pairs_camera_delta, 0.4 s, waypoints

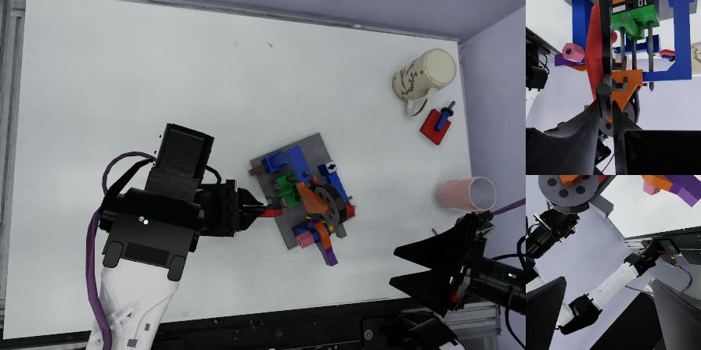R 212 141 467, -82 -27 50, 17 73 66, 81. L -17 57 508, 37 9 93, 1 -100 9, 11. Camera 700, 23 -12 -97

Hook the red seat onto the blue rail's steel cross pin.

R: position x=-35 y=+37 z=-20 rotation rx=+12.8 ry=+1.2 rz=-10.4 grip=+1 | L: position x=+2 y=+15 z=-6 rotation rx=-3.4 ry=+0.6 rz=-0.6 grip=-11
